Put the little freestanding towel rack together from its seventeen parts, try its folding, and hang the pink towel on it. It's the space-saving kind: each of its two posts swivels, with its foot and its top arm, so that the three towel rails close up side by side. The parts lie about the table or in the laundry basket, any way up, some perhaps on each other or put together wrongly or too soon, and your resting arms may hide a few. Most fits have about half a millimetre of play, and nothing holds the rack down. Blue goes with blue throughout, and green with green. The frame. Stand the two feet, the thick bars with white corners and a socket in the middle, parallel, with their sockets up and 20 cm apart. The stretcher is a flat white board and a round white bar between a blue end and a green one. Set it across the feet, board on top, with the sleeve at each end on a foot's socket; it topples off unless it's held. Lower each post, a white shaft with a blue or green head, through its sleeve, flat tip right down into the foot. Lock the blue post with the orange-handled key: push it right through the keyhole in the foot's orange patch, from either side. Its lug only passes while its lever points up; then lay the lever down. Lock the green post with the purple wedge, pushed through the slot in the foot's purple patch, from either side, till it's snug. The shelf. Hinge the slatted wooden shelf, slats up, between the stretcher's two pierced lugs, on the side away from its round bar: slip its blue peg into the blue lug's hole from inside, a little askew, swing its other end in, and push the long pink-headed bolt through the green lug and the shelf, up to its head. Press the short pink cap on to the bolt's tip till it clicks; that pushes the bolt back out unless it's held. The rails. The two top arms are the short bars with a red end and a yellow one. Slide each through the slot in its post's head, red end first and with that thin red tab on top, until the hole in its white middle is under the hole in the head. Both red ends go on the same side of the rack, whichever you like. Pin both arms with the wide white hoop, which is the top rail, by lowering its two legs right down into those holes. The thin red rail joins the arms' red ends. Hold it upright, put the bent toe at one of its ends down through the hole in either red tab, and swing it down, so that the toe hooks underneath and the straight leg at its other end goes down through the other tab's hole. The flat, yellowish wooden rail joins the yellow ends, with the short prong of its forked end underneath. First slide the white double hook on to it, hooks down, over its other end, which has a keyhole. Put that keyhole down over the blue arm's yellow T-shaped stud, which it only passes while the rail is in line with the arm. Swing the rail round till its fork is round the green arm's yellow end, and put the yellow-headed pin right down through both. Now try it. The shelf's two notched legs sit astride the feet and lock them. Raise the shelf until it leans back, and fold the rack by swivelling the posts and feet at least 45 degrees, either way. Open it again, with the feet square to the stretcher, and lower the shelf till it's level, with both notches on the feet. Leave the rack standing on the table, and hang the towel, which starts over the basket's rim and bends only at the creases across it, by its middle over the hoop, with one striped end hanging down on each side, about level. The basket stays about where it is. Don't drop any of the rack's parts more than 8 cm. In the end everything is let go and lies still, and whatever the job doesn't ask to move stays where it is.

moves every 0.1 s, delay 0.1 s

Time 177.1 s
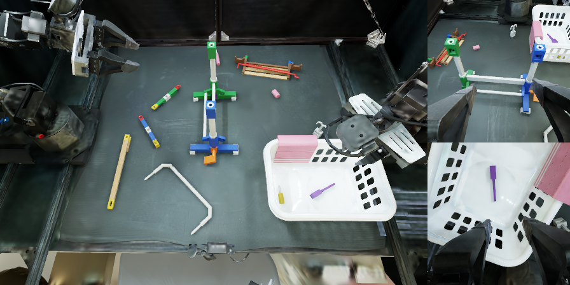C560 R571626310482598491457500590031 L458595356593536512514496401059

R502501491499500504500
R501501490499500503500
R501501491500499503500
R499502493
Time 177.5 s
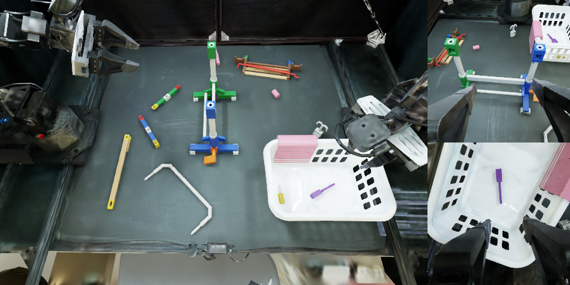C560 R573625307478597489459501591031 L458595356593536512514496401059

R498503495
R497503497
R497503497
R497503497
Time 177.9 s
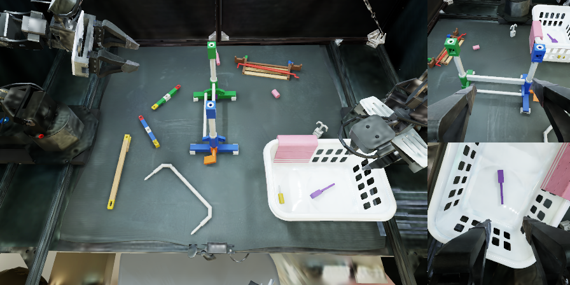C560 R573625307476596489458500591031 L458595356593536512514496401059

R498503497
R498502498
hold
hold
